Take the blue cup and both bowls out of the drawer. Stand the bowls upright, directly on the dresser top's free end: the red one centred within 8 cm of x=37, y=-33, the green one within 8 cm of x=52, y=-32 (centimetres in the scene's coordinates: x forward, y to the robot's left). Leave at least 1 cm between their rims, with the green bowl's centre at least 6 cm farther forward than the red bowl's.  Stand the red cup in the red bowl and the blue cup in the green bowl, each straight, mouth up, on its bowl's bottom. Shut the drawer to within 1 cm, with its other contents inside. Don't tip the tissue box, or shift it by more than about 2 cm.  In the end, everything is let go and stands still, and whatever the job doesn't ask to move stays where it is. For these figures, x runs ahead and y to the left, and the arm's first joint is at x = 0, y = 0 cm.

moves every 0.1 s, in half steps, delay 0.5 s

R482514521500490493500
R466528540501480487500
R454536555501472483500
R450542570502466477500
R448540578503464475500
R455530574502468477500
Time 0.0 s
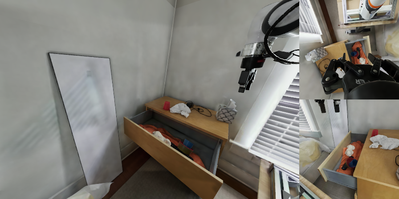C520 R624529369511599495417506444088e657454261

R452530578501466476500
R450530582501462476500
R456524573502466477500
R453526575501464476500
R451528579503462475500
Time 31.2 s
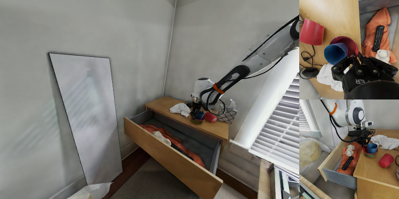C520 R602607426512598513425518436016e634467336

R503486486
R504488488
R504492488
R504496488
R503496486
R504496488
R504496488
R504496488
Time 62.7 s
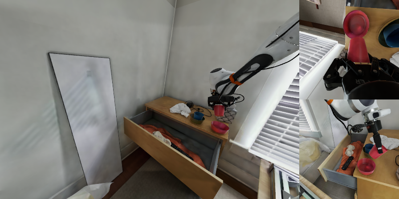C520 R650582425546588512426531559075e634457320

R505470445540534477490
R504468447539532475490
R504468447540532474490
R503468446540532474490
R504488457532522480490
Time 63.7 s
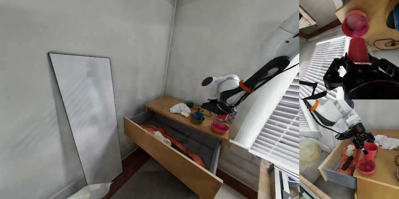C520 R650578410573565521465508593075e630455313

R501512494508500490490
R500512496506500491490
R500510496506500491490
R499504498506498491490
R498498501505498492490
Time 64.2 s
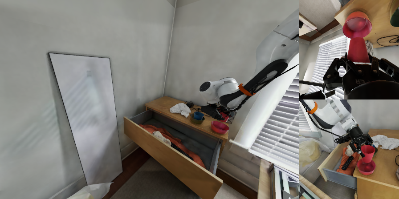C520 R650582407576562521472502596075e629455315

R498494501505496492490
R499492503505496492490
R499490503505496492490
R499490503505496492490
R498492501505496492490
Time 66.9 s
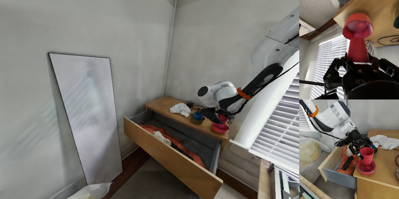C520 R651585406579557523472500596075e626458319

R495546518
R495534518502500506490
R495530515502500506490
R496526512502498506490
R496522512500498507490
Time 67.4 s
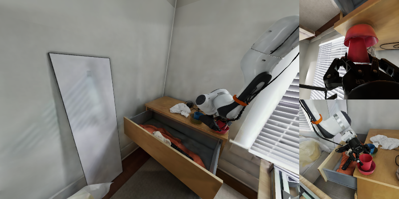C520 R651597405580555522472501596075e623462326

R498518511500498507514
R498514511500500507513
R498512511499500506513
R498512511499500506508
R499512510
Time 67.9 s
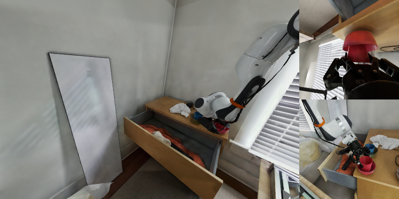C520 R651602406580555522472501596075e621465330

R498512508
R498510508
R500510507
R500506504
R499506503
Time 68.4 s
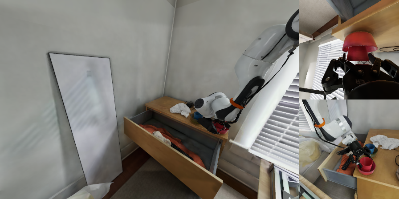C520 R651602406580555523472501596088e621466331

R498504501
R488496493
R478486483
R444456472
R414426462
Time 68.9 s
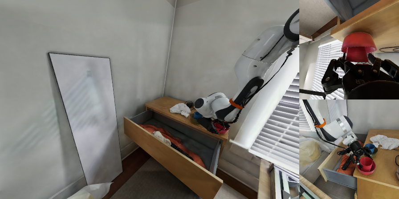C520 R651603407580556523472500596088e621466331

R401422449499500503460
R401430437497500502460
R414448429495500503460
R451466438494500502460
R456484438491500501460
R454496432492502503460
R441502426492502503460
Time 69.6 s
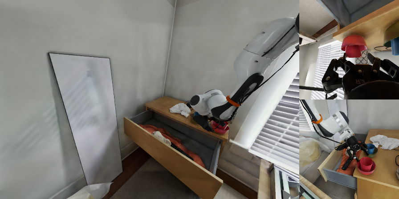C520 R638598405578557525471498596080e619464326

R453498437494502502463
R449498435496502500472
R446502434497502502482
R438506428497502502492
R454502439e479496475
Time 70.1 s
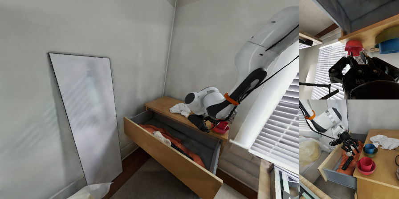C520 R625595397576559526469498595032e617461321

R451504438498502501500e475498476
R448508436497502502500
R440512432
R456510442
R452512443497504499500
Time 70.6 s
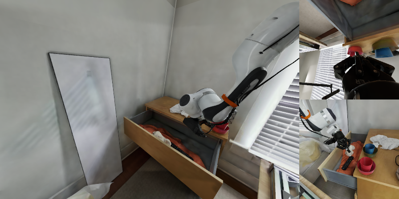C520 R613597389574562526467499594000e613461319

R445512443496504500500
R433514439497504502500
R447508451
R444510450497504499500
R441510448497504499500
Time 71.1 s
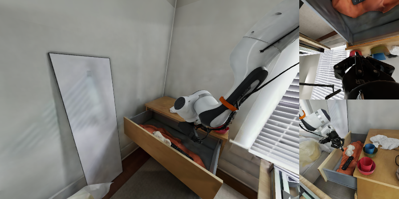C520 R602600380572563528465499594000e609461315

R431514440496504500500e458516482
R444510450e462514481
R442510449497504499500
R440510450497502499500
R434514445
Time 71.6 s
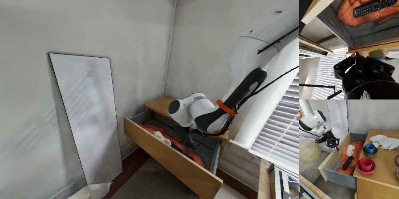C520 R591603372570566528463499593000e605463314

R450510456
R444512450497504499500
R440512446e460520478
R431514440497504502500e456522471
R444508450
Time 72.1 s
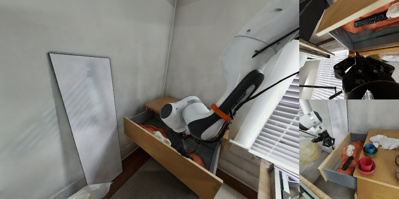C520 R578606363568568529461499592000e599465312

R444516453
R444526453497504499500
R437534450
R454528458496504498500e455532474
R465546463496504498500e448540474
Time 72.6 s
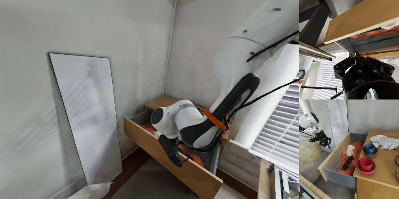C520 R567609355566569529460499592000e593468309

R473562469
R471582473
R478568481
R484576486497506502500e448554478
R487582491497506502500e447560469
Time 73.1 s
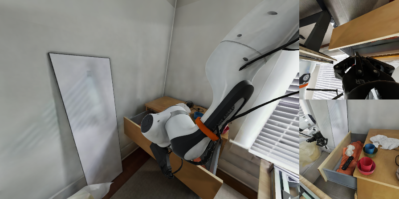C520 R557614348564570530459499591000e585473306

R487590491
R489570490
R508558512
R525546536e475534483
R536528548e484520482
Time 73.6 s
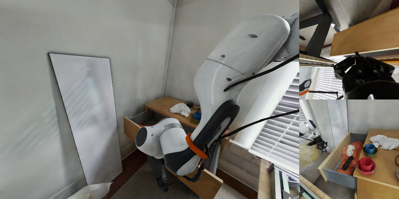C520 R554626345565570529459499591000e577482304

R538516549
R539506539
R500500500500500500500
R500500500
hold
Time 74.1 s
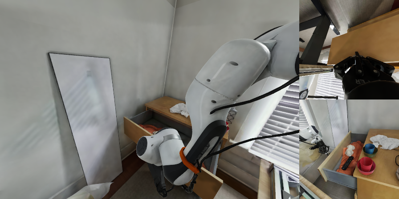C520 R556638348565570530460499592000e571490301

hold
R507498507
R514498515497500499500
R521498522
R527496531e499496491
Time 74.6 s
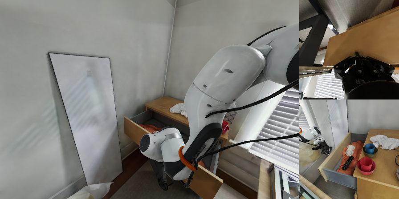C520 R558640352565570529461498592000e569492300

R543496549496500500500e500496493
R558496561
R572496573
R582496581
R572496568e503498508
R572496568e503500512
R572496568
R570496565
R572496568
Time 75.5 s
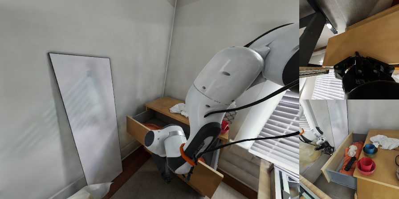C520 R563640360565570530460498592000e569492300

R577496572493500500500
R577496572
R580496577e509506537
R582496581e509508537
R581496579
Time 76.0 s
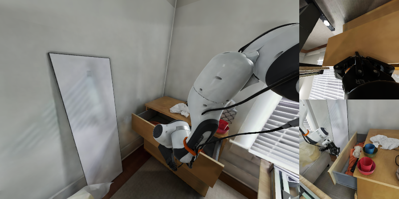C520 R573639373565570530460498592000e570493303

R581496579
R581496579
R579498575
R578498578
R577498579
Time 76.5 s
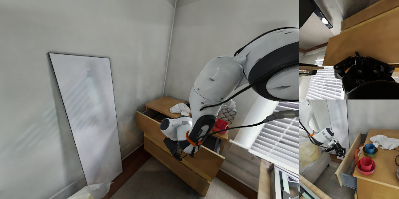C520 R584639386565570529461499592000e571494309

R573498577
R558500561
R552500555
R542500547
R534500542
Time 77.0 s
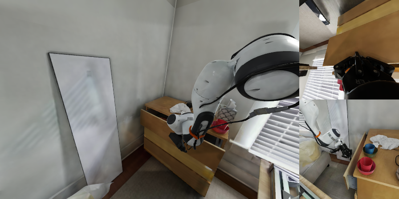C520 R596639399565571528461499592000e572496316

R532500539
R528500537
R527500535
R526500533
R525500532
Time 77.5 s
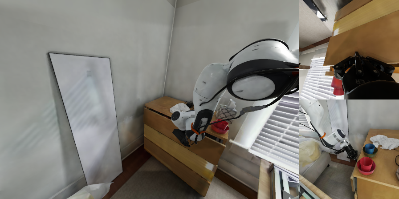C520 R605639408565570528461500592000e574498322

R525500532
R525500532
R525500532
R525500532
R525500532
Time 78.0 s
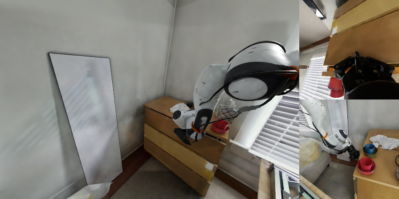C520 R608639412566570528461500592000e575499324

R525500532
R525500532
R525500532
R525500532
R525500532
R508492509
R490482485
R474472462
R473472461
R467458440
R467446426
R465436415
R478444429
R489414431498506501540
R501384435498506501540
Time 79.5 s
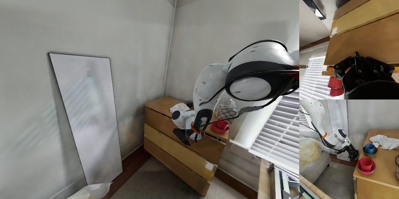C520 R604638410565570529459500591000e574498321

R512354440498506501540
R515336438497506502540
R519330436493506504540
R522332434493504507540
R524338433490504506540
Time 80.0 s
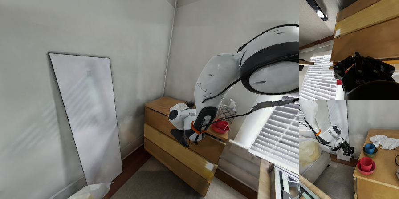C520 R597630402565569531458499591007e575490313

R524342433490502506540
R519390440490502506531
R514438448489502509522
R513478456490500506513
R515496467492500503500
